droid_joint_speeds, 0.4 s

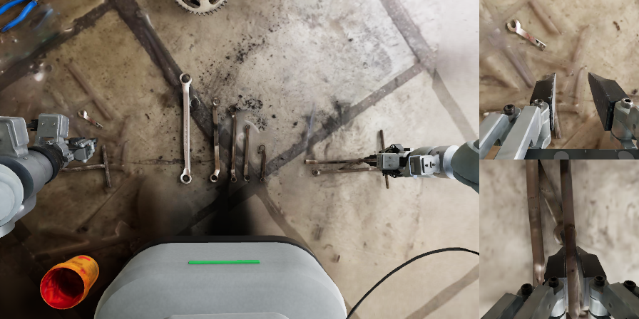R joints -35 28 -51 62 2 16 -36, 267 -440 12, -2 27 -96, 100 7 0, 10. L joints 56 -19 23 -112 -97 26 -41, 312 324 153, 28 0 -96, 0 -100 0, 30. Camera 297 3 789, -4 -6 -100, 1 -100 6

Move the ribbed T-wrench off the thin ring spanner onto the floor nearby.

[0.03, -0.18, 0.01, 0.25, 0.03, -0.08, -0.06, 1.00, 0.00, 0.00, 0.00, 0.00, 0.00, 0.00, 0.00, 0.70]
